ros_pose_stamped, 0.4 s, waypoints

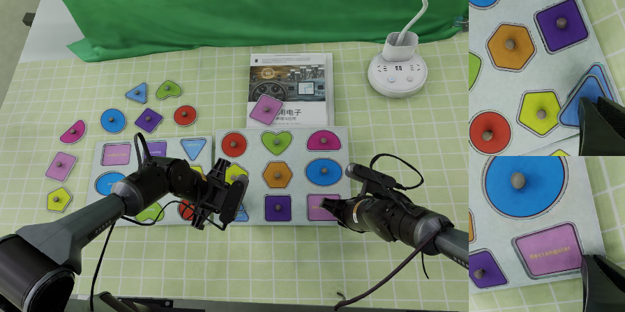R 228 -130 22, 25 17 -95, -29 -93 -24, 5. L 245 116 62, 10 -35 -93, -90 36 -23, 12. Camera 1 -5 837, 41 13 -90, 6 -99 -12
right_pose: {position: {x: 0.2282, y: -0.1305, z: 0.0225}, orientation: {x: -0.976, y: 0.158, z: -0.111, w: 0.104}}
right_gripper: {position: 0.0046}
left_pose: {position: {x: 0.2445, y: 0.1161, z: 0.0618}, orientation: {x: 0.536, y: -0.824, z: 0.177, w: 0.053}}
left_gripper: {position: 0.0117}

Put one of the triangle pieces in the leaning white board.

right_pose: {position: {x: 0.2226, y: -0.1345, z: 0.0146}, orientation: {x: -0.977, y: 0.164, z: -0.099, w: 0.094}}
right_gripper: {position: 0.0043}
left_pose: {position: {x: 0.2309, y: 0.1106, z: 0.0428}, orientation: {x: 0.525, y: -0.833, z: 0.164, w: 0.069}}
left_gripper: {position: 0.0072}
